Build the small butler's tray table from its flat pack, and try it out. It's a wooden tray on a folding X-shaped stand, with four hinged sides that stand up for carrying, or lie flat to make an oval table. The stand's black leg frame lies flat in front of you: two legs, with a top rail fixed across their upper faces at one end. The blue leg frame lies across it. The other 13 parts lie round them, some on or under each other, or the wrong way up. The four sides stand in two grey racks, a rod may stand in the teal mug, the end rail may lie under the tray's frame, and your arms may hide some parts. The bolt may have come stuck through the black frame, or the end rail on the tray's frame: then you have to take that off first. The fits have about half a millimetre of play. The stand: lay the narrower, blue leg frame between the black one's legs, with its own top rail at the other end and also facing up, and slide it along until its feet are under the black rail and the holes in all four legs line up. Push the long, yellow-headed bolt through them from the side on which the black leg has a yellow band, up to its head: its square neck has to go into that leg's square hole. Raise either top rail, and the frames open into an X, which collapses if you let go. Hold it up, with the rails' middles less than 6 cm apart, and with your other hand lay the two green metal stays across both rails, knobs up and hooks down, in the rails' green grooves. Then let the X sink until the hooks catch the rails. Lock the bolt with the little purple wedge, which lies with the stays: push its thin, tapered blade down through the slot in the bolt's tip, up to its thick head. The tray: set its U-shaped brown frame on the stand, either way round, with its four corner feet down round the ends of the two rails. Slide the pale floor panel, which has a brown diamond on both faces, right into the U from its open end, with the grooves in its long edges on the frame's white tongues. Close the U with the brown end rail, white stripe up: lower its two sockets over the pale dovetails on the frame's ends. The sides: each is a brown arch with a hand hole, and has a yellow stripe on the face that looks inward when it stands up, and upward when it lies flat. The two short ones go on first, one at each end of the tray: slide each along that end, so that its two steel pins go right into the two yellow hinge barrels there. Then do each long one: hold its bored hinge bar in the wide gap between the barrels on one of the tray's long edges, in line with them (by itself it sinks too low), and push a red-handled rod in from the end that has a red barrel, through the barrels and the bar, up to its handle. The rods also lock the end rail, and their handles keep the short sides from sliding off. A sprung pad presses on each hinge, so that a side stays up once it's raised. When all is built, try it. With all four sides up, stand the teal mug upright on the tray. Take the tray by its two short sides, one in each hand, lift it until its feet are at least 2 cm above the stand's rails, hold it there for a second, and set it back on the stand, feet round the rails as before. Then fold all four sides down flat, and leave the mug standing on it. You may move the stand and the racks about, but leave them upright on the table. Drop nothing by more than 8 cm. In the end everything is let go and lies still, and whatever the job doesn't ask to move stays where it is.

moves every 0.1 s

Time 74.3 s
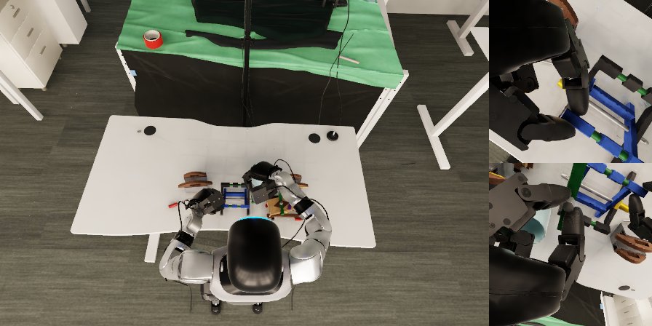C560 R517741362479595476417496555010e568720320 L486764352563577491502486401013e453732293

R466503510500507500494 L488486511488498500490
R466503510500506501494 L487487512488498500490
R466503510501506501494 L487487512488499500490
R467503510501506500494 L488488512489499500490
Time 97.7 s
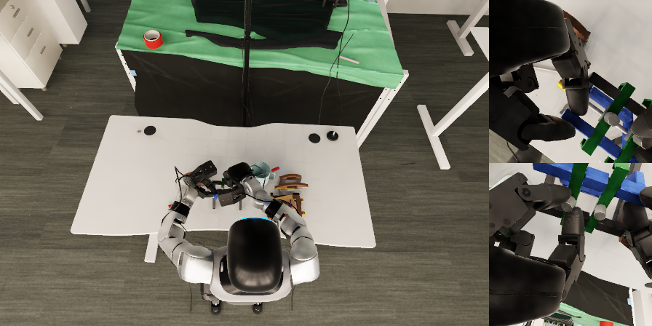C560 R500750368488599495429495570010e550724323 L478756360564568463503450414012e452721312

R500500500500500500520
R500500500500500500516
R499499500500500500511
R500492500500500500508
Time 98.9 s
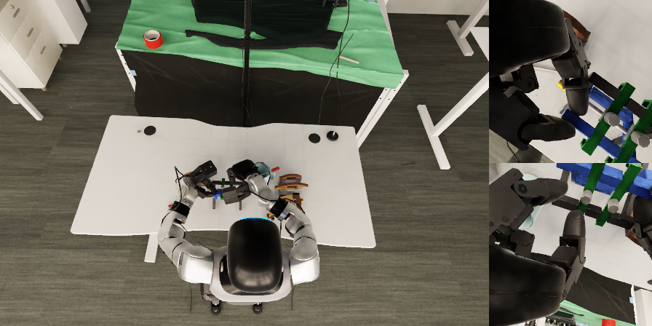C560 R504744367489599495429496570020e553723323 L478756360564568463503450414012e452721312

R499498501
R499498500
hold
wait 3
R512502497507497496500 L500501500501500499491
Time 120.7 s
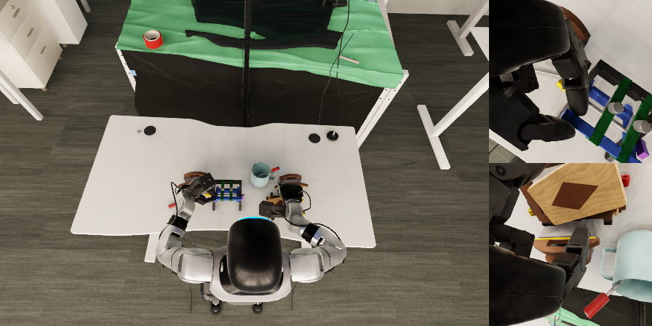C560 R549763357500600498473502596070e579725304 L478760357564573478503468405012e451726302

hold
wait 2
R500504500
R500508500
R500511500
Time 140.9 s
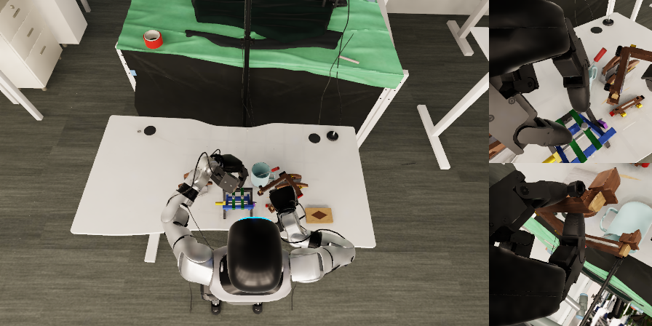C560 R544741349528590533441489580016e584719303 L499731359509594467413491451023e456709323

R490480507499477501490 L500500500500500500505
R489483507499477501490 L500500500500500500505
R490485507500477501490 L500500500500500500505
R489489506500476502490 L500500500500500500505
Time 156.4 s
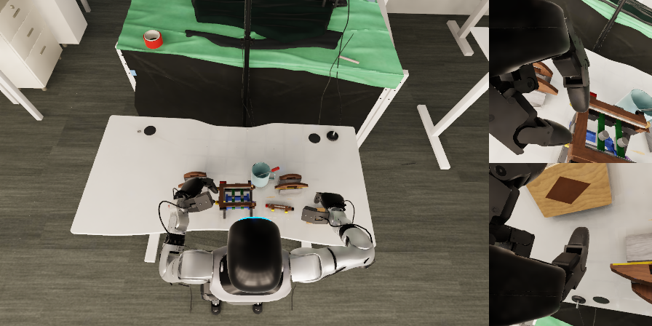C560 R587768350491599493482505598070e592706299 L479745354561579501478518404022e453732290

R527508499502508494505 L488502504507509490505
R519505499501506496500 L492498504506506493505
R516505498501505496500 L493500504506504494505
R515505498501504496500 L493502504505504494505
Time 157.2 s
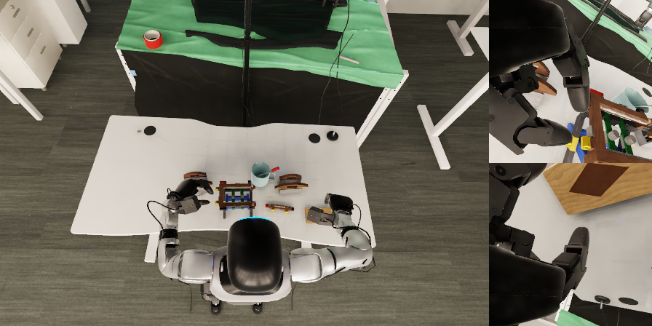C560 R596770350498600498492502600070e591708299 L475750356571571499470528409023e452731294

R512505497500503497500 L495501503504503495505
R511504497500503497500 L496500502504502495505
R509504497500502498500 L497499502503501496505
R506503497 L499496501503501497505
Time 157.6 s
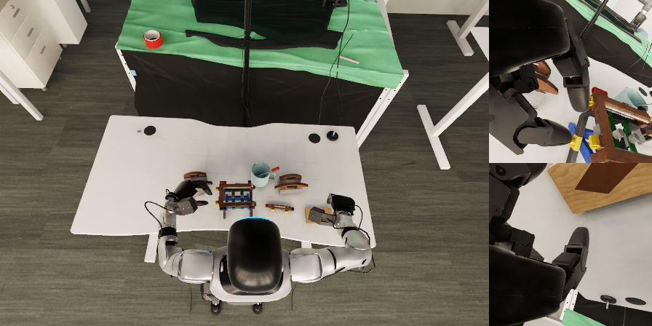C560 R598771350499600499495501600070e591709299 L474752356573569498469531410023e453731296

R504503497 L500494502503500498505
R503503497 L500494503502500498505
R504503497 L500494503502500498505
R504503496 L500494503502500498505
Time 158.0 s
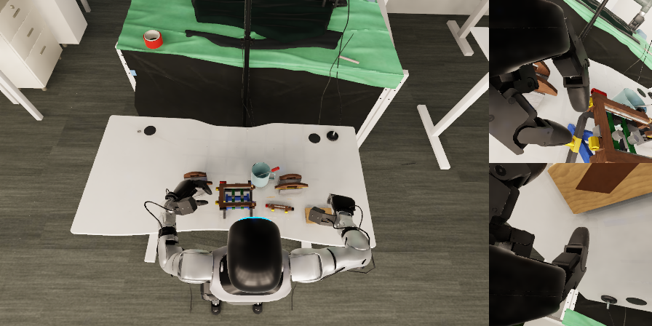C560 R598771350500600499495501600070e591709299 L474752356573568499469532410023e453730296

R503502497 L500495501502500499505
R501501497 L500497501501500499505
R501501498 L500498501501500500505
L499499500500499500505
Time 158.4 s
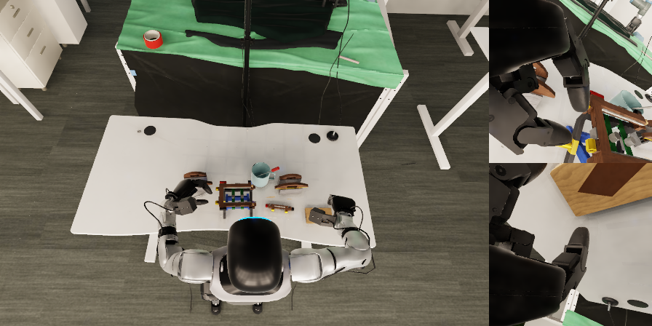C560 R599772350500600499495501600070e591709299 L474751356574568500469533411023e453730297

L499500500500500500505
L499500500500500500505
L499501500499500500505
L500500500500500500505
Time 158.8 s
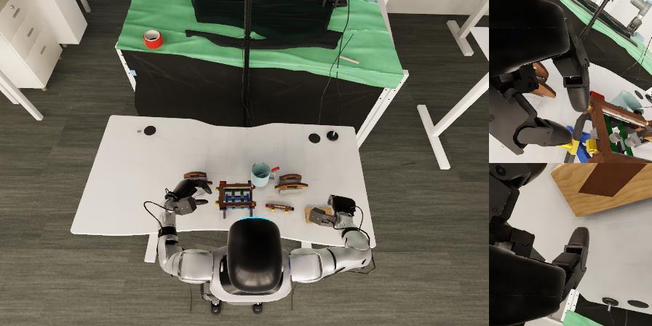C560 R599772350500600499495501600070e591710299 L474751356574567500469533411023e453730297

L500500500500500500505
R501504500 L500499500500500500505
R501508500 L500500500500500500505
R500510501 L500500500500500500505
R499508500 L500500500500500500505
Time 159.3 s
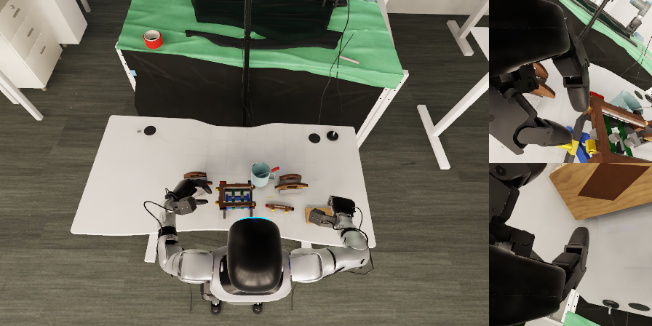C560 R599774349501600498495502600070e590711299 L474751356574567500469533411023e453730297

R499507501 L500500500500500500505
R499507501 L500500500500500500505
R498509501 L500500500500500500505
R499508501 L500500500500500500505
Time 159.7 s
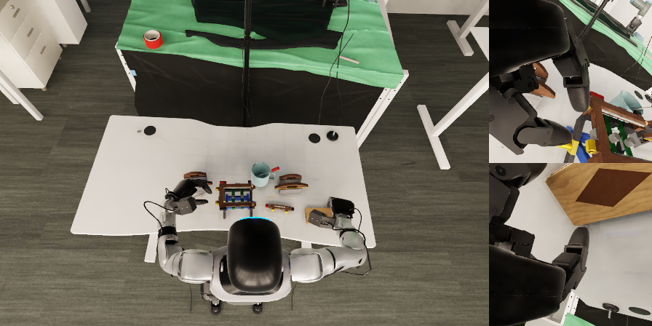C560 R599777349501600498496502600070e589713300 L474751356574567500469533411023e453730297

R499505501 L500500500500500500505
R499502502 L500500500500500500505
R498501502 L500500500500500500505
R498501502 L500500500500500500505
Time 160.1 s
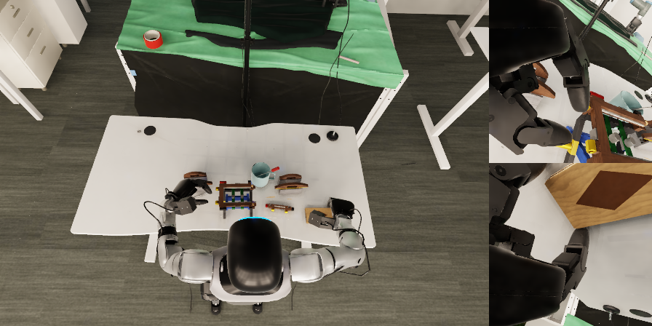C560 R600778349501600498496502600070e588714300 L474751356574567500469533411023e453730297

R497500502 L500500500500500500505
R497500502 L500500500500500500505
R498500501 L500500500500500500505
L500500500500500500505
L500500500500500500505
L500501500500500500505
L500500500500500500505
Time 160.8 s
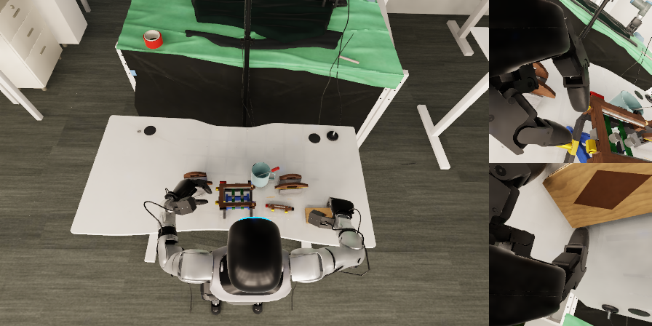C560 R599778350500600498495502600071e588714301 L474751356574567500469533411023e453730297

R499500501500500500460 L500500500500500500505
R499500500500500500460 L501500500500500500505
R500500500500500500460 L501500500500500500505
R500500500500500500460 L500500500500500500505
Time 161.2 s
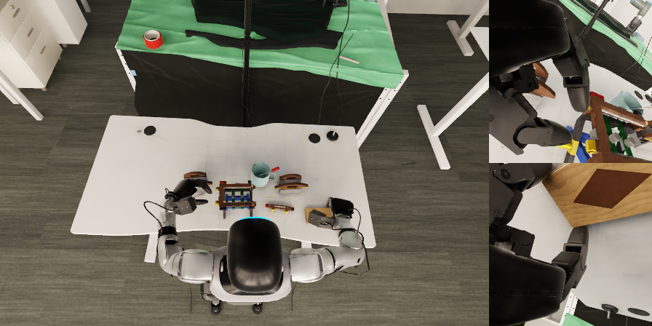C560 R599778350500600499495501600061e588714301 L474751356574567500469533411023e453730297

R501500499500500500460 L500500500500500500505
R500500500500500500460 L500500500500500500505
L500500500500500500505
L500500500500500500505
L500501500500500500505
L500500500500500500505
R499492500 L505506500500500500475
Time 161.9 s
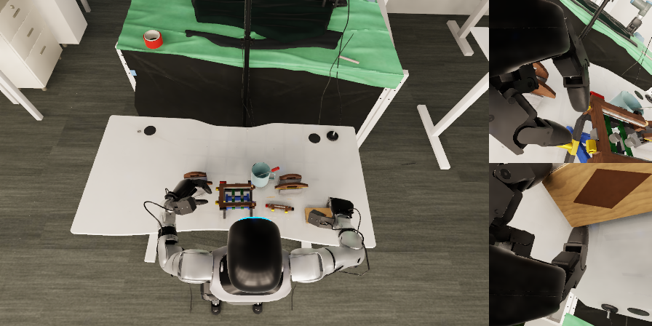C560 R599777350501600499495501600061e589714300 L474751356574567500470534411021e453731297

R499485500 L511511501500500500475
R486479503 L513515500500500501483
R474478506 L513515500
R466479507500500500490 L511513500
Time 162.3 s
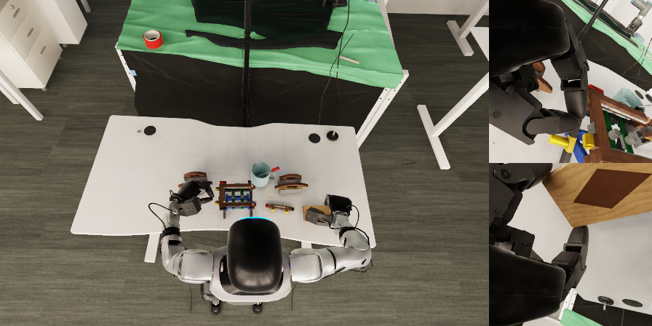C560 R594771350501600498494502600061e591709299 L477755357574567501471534411000e455732297

R463480508 L508509499
R463479510 L504505499
R463479510501500500490 L502502499
R474484507 L502502499
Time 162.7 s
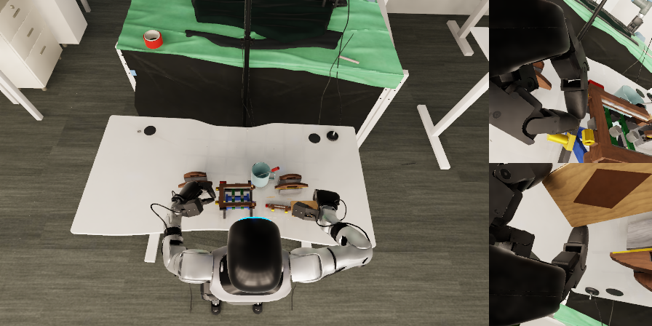C560 R582765353501600498494502600061e591707301 L478756357574567501471534411000e455732297

R473485507 L502501499
R468483509 L502501499
R461480511501498500490 L502501500
R472484508
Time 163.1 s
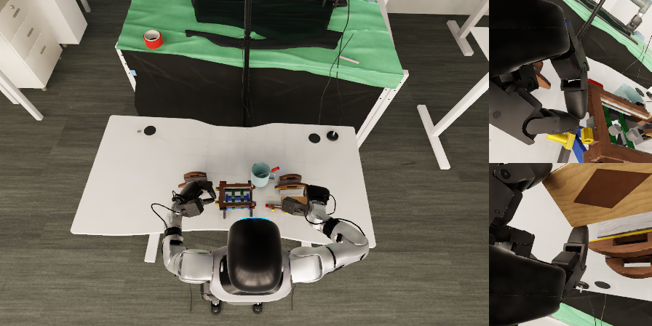C560 R571760355500600497493503600061e589708304 L479756357574568500470534411000e456732297

R473485507
R469484507
R463481509
R474485506
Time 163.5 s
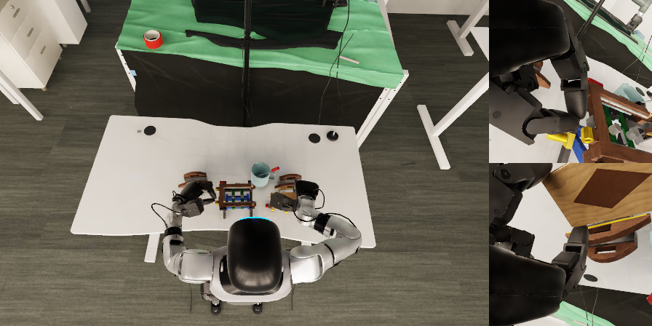C560 R560756357500600497493503600061e586710310 L479756357574568500470533411000e456732297

R479487505502499500490
R481488505
R479487506
R482488506
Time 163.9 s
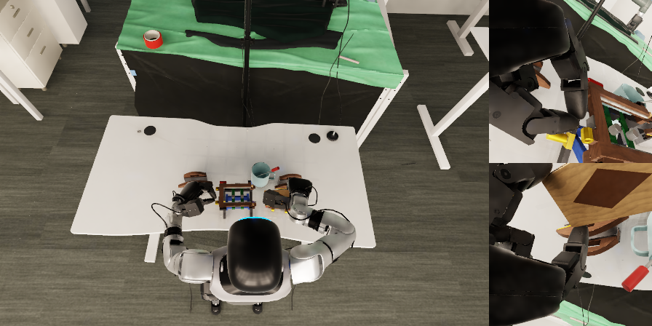C560 R554753358500600497492503600061e583711314 L479756357574568500470533411000e456732297

R485490505
R487491504
R489492504
R489491504
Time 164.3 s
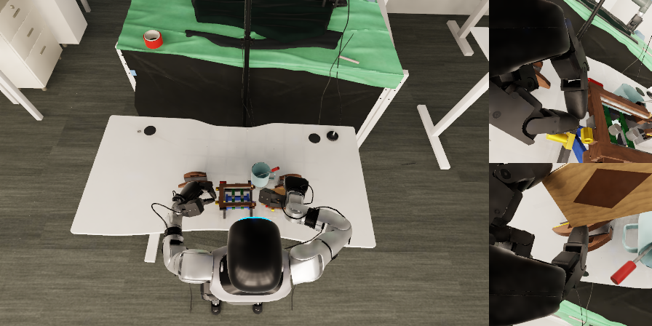C560 R551751359500600496493504600061e580711317 L479756357574568500470533411000e456732297

R489491505
R489491505
R491493504
R494494504
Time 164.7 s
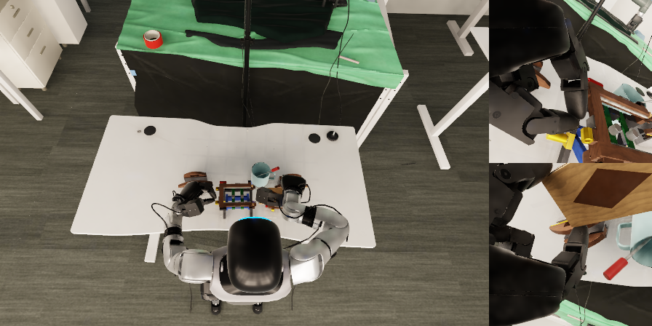C560 R549750359500600496493504600061e579711318 L479756357574568500470533411000e456732297

R496494504
R496494504503498500490
R496494504503499500490
R496495504
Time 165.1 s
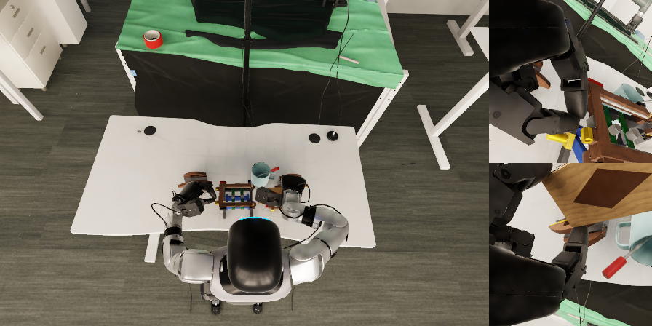C560 R548750360501600497492503600061e578711319 L479756357574568500470533411000e456732297

R497495503
R498497502
R498498501
hold
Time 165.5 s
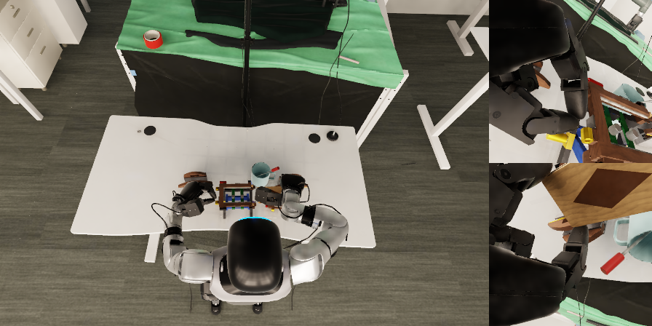C560 R548749360501600499492501600061e578711319 L479756357574568500470533411000e456732297

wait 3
R497500500 L501500500
R494499500 L502500500
R492500499 L503500500500501500500
R492500499 L504500500
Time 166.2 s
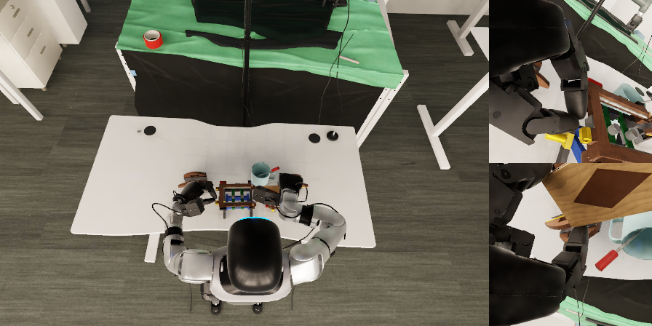C560 R545749360500600499492501600061e576712320 L480756357574568500470533411000e456732297

R495502498 L503500500
R495501499 L503500500
R495502499 L503500500
R495502499 L503500500
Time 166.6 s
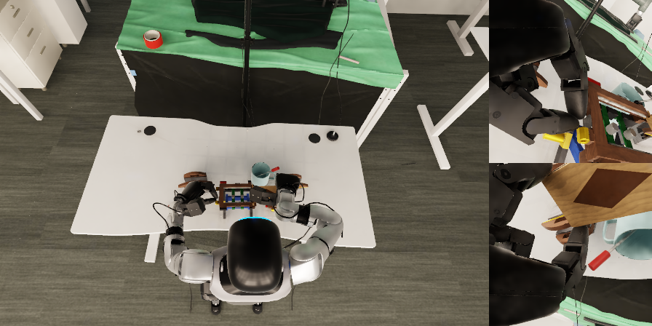C560 R543748360499600499491501600061e575712321 L480756357574568500469533411000e456732297

R499502499
R502501499
R502501499
R501501499
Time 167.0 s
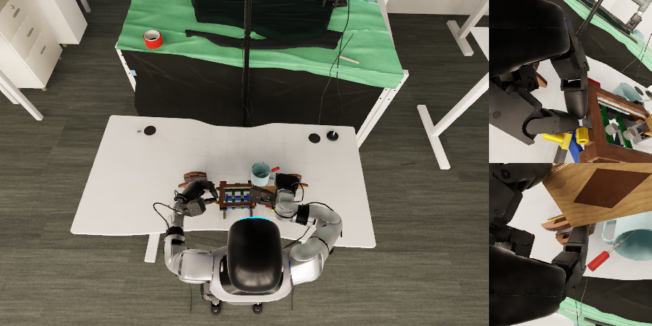C560 R542748360500600499492501600061e574712321 L481756357574568500469533411000e456732297

hold
hold
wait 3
R501501501
R501501502
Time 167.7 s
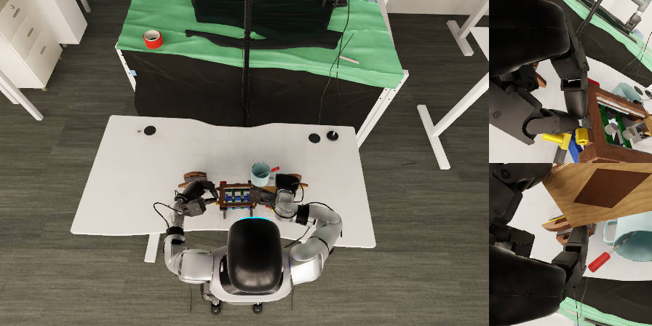C560 R543749360500600499492501600061e574712321 L481756357574568500469534411000e456732297

R502501502
R503501502
R502501502
R502501501
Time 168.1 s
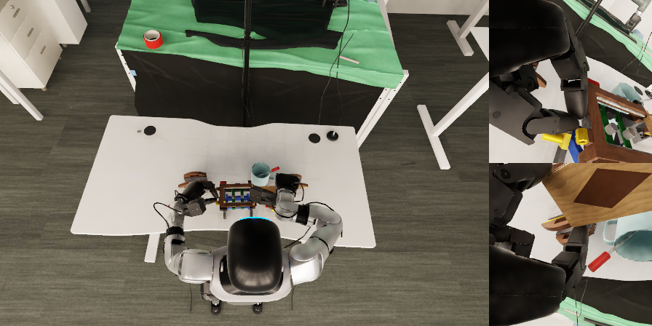C560 R543749360500600499491501600061e574712321 L481756357574568500469534411000e456732297

hold
hold
hold
R500500500500500501490
R499500500
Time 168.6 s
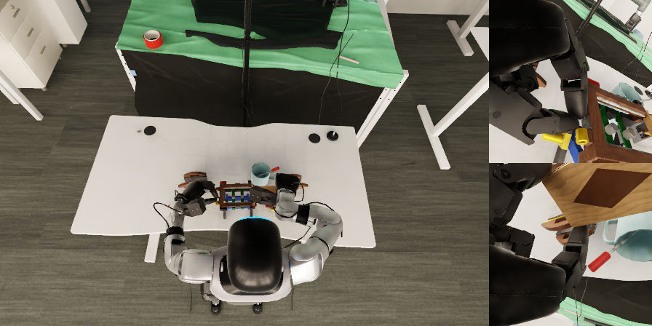C560 R543749360500600499491501600061e574712321 L481756357574568500469534411000e456732297

R498500500501499501490
R497500500
R496500500
R495499500
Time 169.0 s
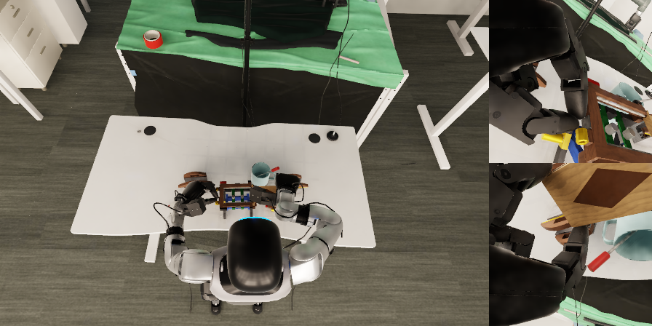C560 R543749361500600499491501600061e574713321 L481756357574568500469534411000e456732297

R494500499
R494500500
R494499500
R495500500
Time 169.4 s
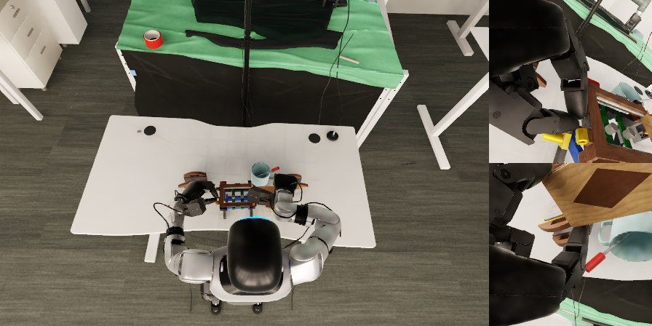C560 R541749360499600499491501600061e573713322 L481756357574568500469534411000e456732297

R493499500
R491500500
R492500500
R493500500
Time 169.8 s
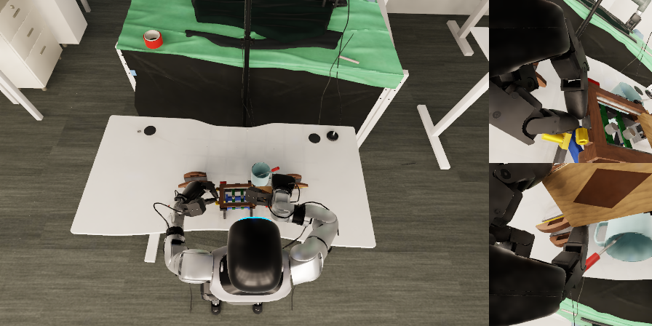C560 R539749360499600499491501600061e571714323 L481756357574568500469533411000e456733297

R492499500
R491499500
R492499500
R491500500
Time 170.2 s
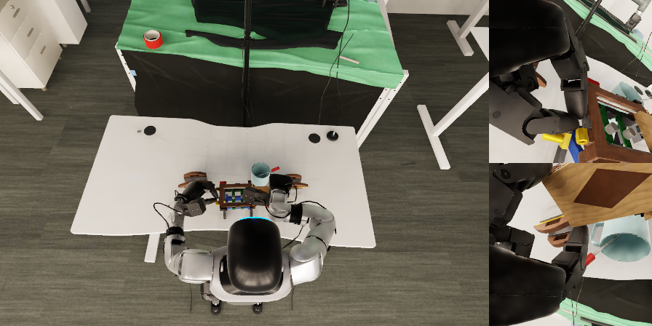C560 R537749360499600499491501600061e569714324 L481756357574568500469533411000e456733297

R491500500
R490499499
R490500500500499501490
R491499499500500500490
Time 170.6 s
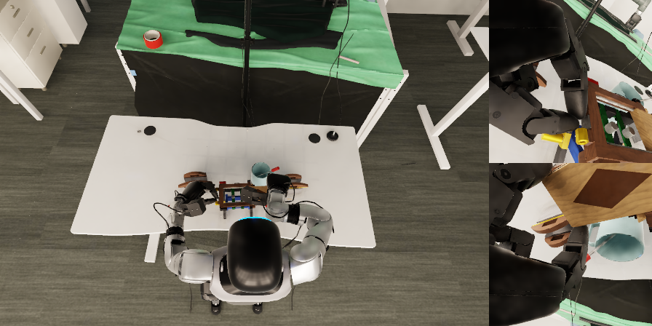C560 R535749360499600499491501600061e567716324 L481756357574568500469533411000e456732297

R492499498
R490498498e489517494
R500500500500500500490
R500500500500500500490
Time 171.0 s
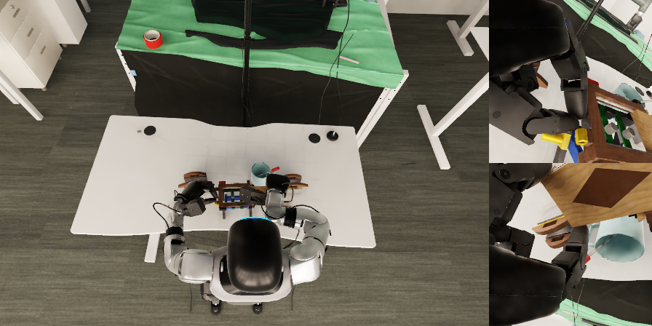C560 R534749360499600499492501600061e566719322 L481756357574568500469533411000e456732297

hold
R498500499
R497501499
R497501499e500492506
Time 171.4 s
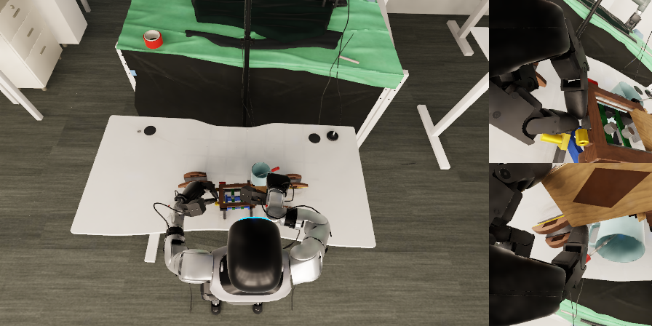C560 R535750361499600498492502600061e566720322 L481756357574567500469534411000e456733297

R498500499500499500490
R499500498499498499490e500502499
R497499499500497498490e498507496
R496497502502497498490
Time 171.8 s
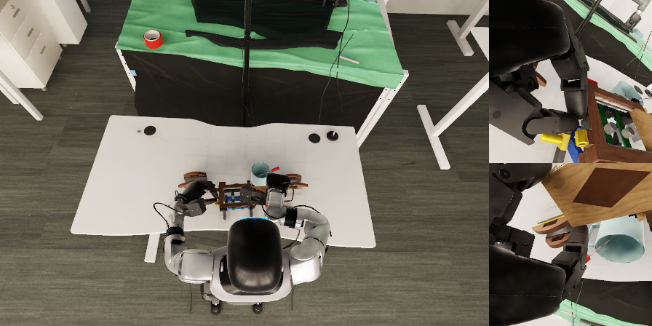C560 R534749360500600498492502600061e566720322 L481756357574568499469533411000e456733297

R493499501
R491499500
R493500500
R493499500
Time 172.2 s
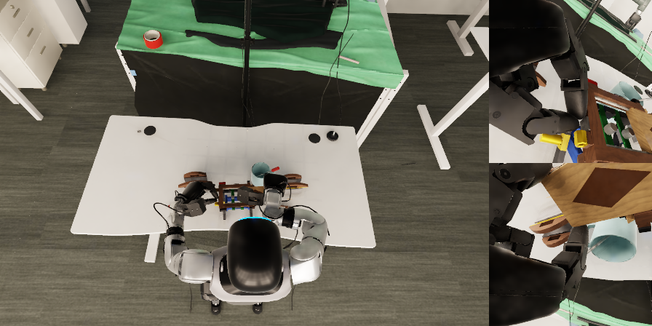C560 R532749360500600498490502600061e564720322 L481756357574568499469533411000e456733297

R492499500
R492499500
R492500500e491505499
R492500500e491506499
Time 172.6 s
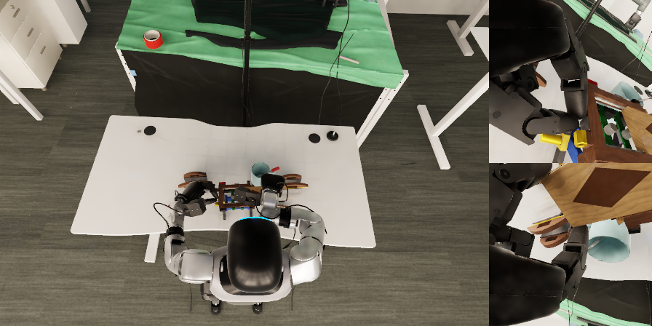C560 R530749360500600498491502600061e562721323 L481756357574568500469533411000e456733297

R492499501
R491499500
R490500500
R490500500
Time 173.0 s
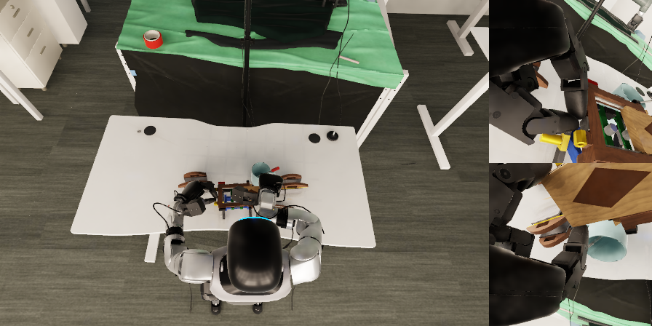C560 R528749360501600499492501600061e560722323 L480756357573568501470533411000e456732297

R491499499e493505498
R493499499e495505497 L503500499
R493499499 L503500499
R493499499 L503500499
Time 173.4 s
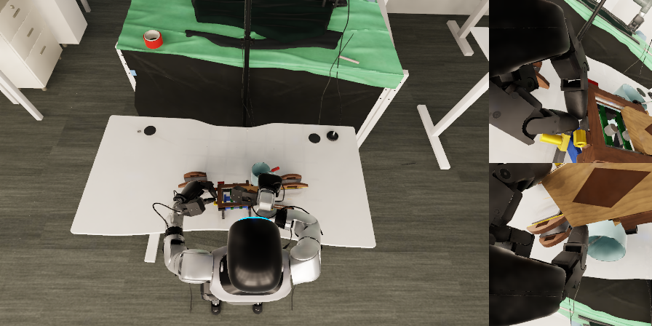C560 R528749360502600499492501600061e559723322 L480756357573568501470533410000e456732297

R494499499 L504500499
R494500499 L503499499
R496500500 L502500500
R498500500
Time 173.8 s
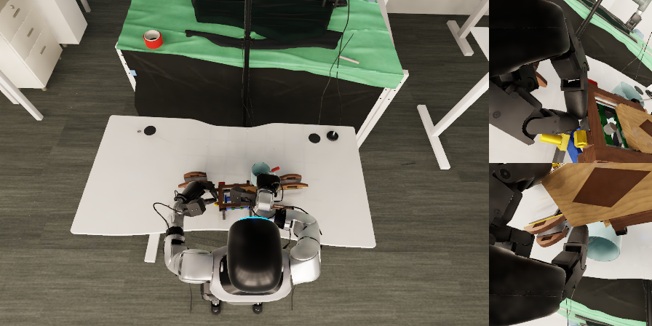C560 R526749360501600499490501600061e558723322 L481756357574568500469533411000e456732297

hold
hold
R498500499500500500519
R497500499499500501519
